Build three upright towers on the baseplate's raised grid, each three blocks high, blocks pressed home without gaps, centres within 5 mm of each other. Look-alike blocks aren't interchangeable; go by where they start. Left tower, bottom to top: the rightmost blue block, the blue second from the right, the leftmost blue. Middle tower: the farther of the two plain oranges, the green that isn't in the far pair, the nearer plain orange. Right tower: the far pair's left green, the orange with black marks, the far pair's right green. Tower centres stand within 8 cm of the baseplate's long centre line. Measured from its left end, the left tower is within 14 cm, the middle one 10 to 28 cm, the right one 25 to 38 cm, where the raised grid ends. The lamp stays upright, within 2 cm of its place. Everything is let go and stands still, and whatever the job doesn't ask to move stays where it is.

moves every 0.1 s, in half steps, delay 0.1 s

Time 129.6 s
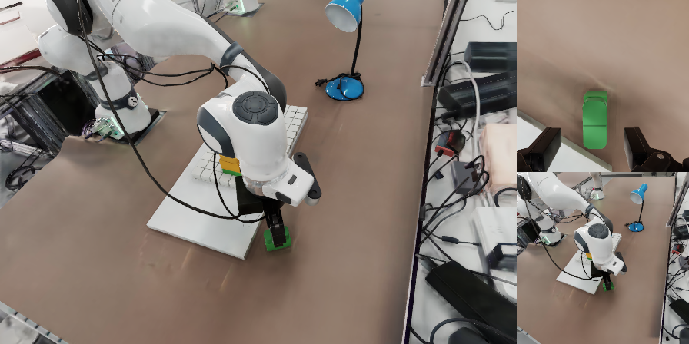C549 R489665344500600500519501402063e411553425

R509568496
R510568490
R512552489
R512536489
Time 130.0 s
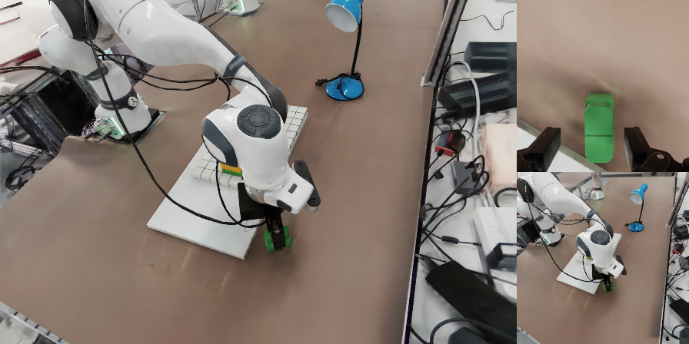C549 R488672345499600501519501402063e412555424

R513520488496500498482
R513512488498500497482
R512510486498500497483
R512510486498500497495
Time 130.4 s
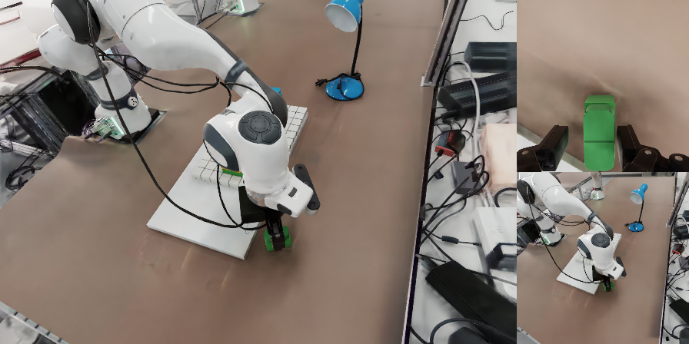C549 R488674345499600501519502402047e412556424

R512510486
R512510486
R512510489
R508510491
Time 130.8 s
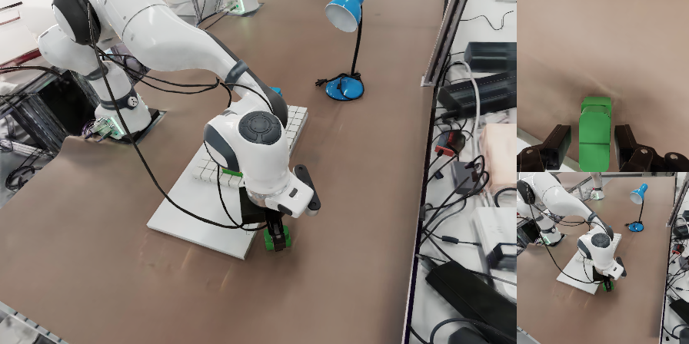C549 R489675344499600500519501402045e413557423

R505506494
R502502496
hold
R498494501500500500460
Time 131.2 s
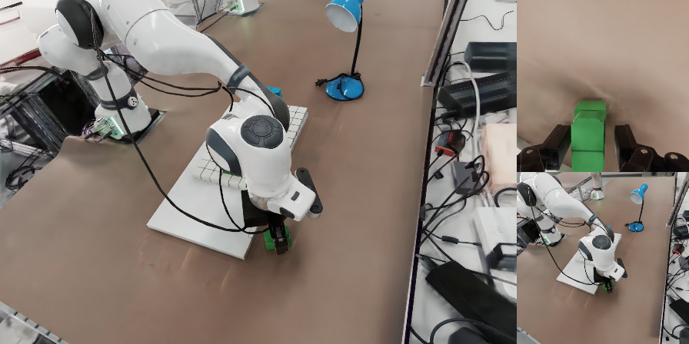C549 R490676343500600500519500402045e413559423

R498494504500500500460
R499496506500500500460
R499496506500500500469
R498488507500500500470
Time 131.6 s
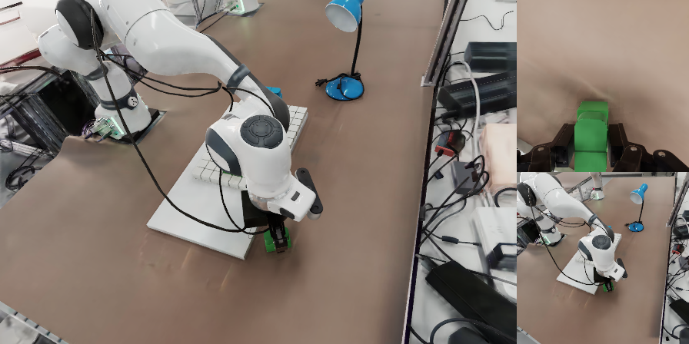C549 R490676343500600500519500402031e413559423

R498480507500500500470
R496444511500502500490
R490410517
R476380545501512502490
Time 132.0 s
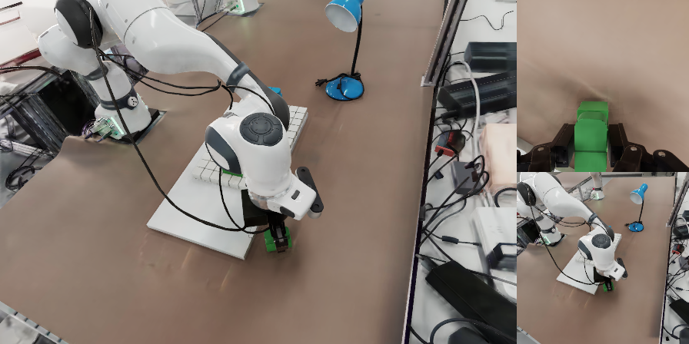C549 R491673342501600499519499402031e412557423

R458364574502518503490
R434358616504528505490
R413360644504534505490
R396378665504538505490
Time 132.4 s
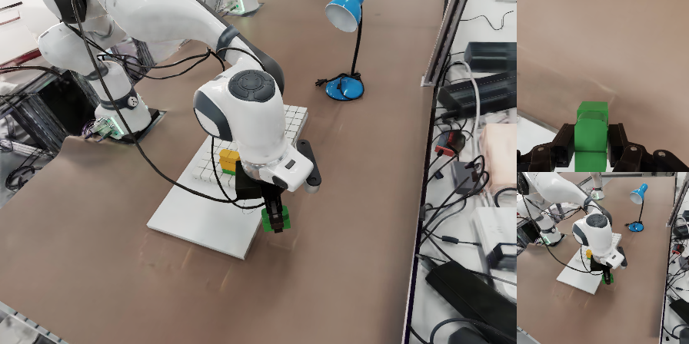C549 R489652350502600499507499400031e406542432

R384394673502540506490
R380432674502540506490
R381466668501540504490
R386490659498540504490
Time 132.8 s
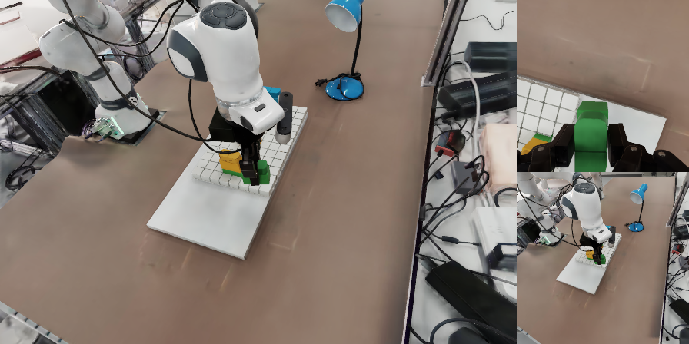C549 R478638373500600501486501401031e394524446

R391502651497540502490
R405510630497534502490
R416512612497528500490
R437518577497520500490
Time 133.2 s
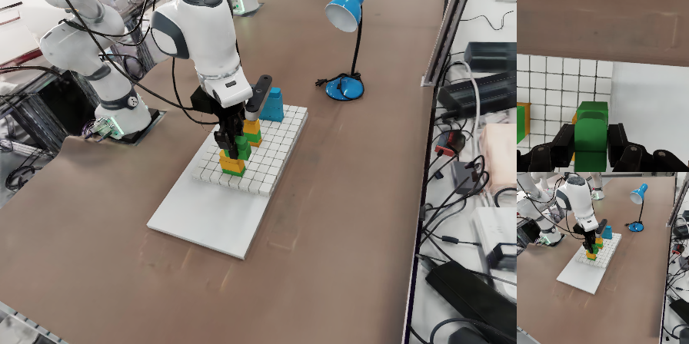C549 R468639391499600501469501405031e384516456

R451522549497512500490
R467520527497506500490
R478518514
R483514508
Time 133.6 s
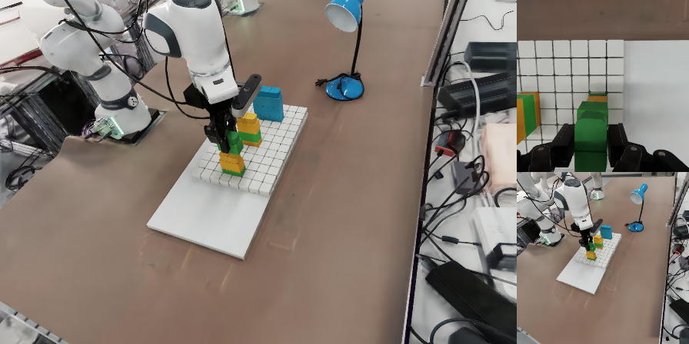C549 R462642398499600502463501407031e379513459

R485510506
R488508507
R488506507
R489504506
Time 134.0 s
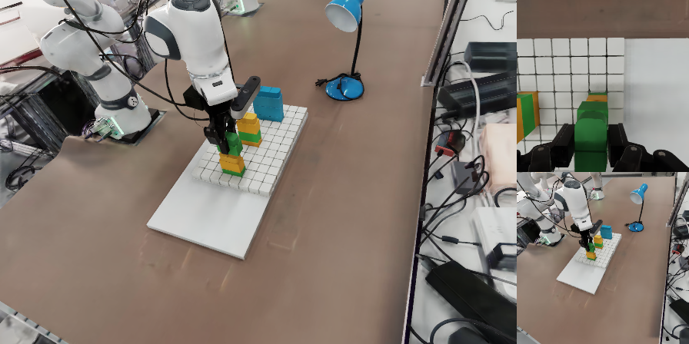C549 R462643398499600501462501407031e379513459

R489504506
R489504506
R489504506
R489502506
R490500503
R491496502
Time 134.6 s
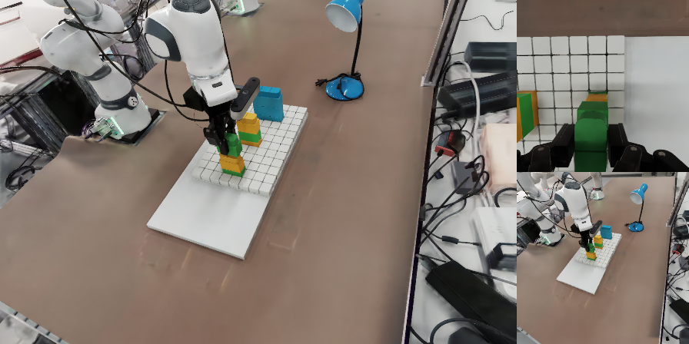C549 R461644399499600501462500407031e379513459

R494492502
R496492501
R498494501
hold
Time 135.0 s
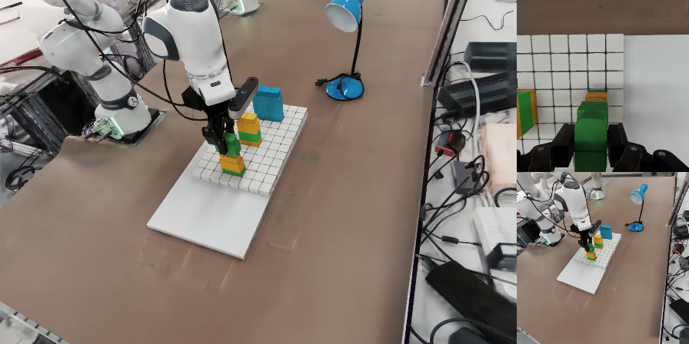C549 R461644399499600500462500407031e378513460

hold
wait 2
R500510500500496500490
R499518498499494498490
R499518498499492498490
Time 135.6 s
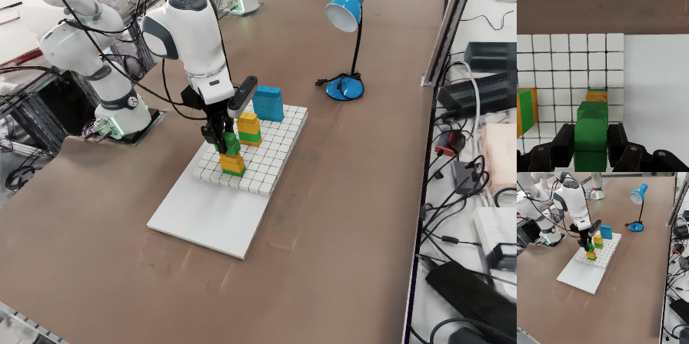C549 R460644399499600500462500407031e378513460

R500520497499494498490
R502518496500494500490
R504514495500494500490
R505510494
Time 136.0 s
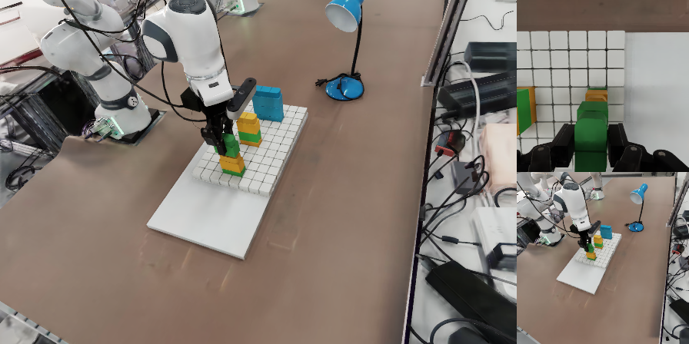C549 R459645400500600500463499407031e378513460

R506510495
R508510494
R508510494
R505510494
R505508494
R504506495
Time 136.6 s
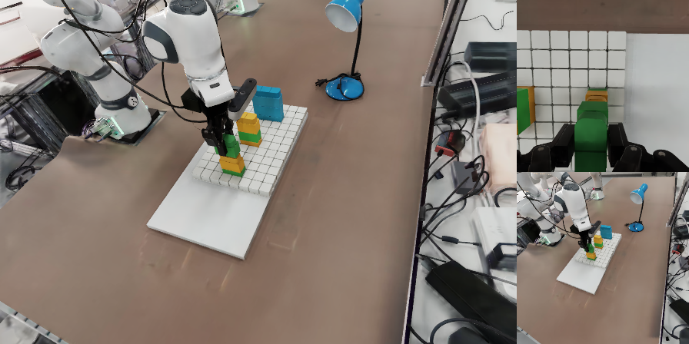C549 R460646400500600499465499407031e378513460

R504502495
R504498495
R505502496
R505508496
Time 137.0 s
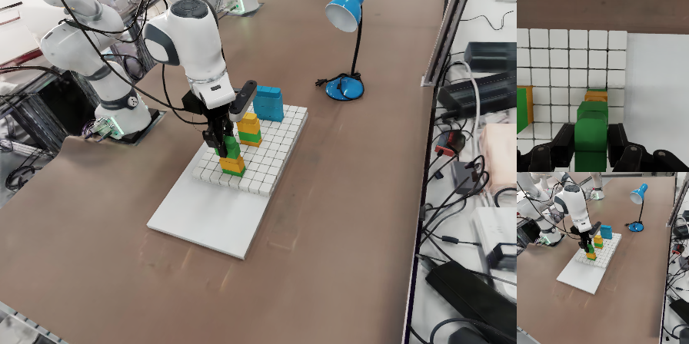C549 R460647399500600499465499406031e379513459

R503516498
R502520499
R503522500
R503522500
